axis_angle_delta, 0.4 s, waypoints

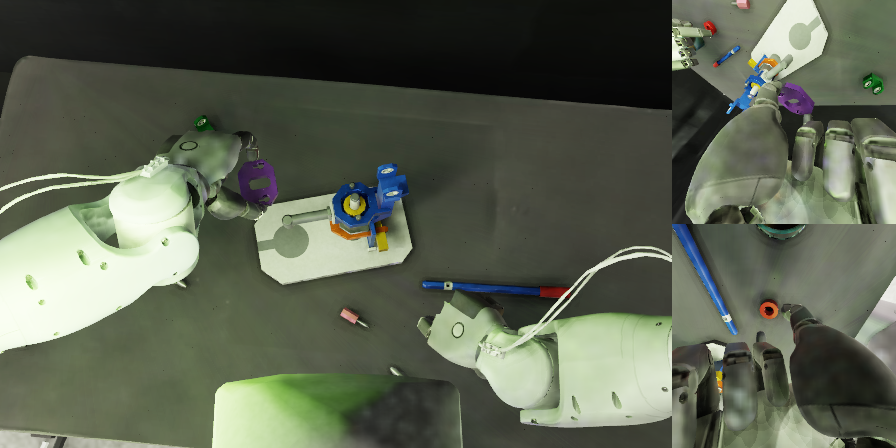R 302 -173 51, 16 -20 -97, -77 -64 1, 44, tips -54 -63 201, -52 -117 200, -29 -73 101, -9 -77 96, 10 -85 87. L 482 115 195, 2 -26 -97, 98 19 -4, 61, tips -52 62 199, -53 136 198, -23 80 98, -2 81 92, 15 86 84. Camera 175 2 1053, 28 0 -96, 0 -100 0

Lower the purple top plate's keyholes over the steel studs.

right position: 0.0 0.0 0.0; rotation: -0.12 -0.92 0.37 0.1; gripper: 4.6; thumb: 0.0 -0.1 0.0; index: 0.0 0.0 0.0; middle: 0.0 0.0 0.0; ring: 0.0 0.0 0.0
left position: -1.2 -12.5 -1.0; rotation: 0.69 -0.63 -0.35 1.6; gripper: 1.8; index: 0.0 0.0 0.0; middle: 0.0 0.0 0.0
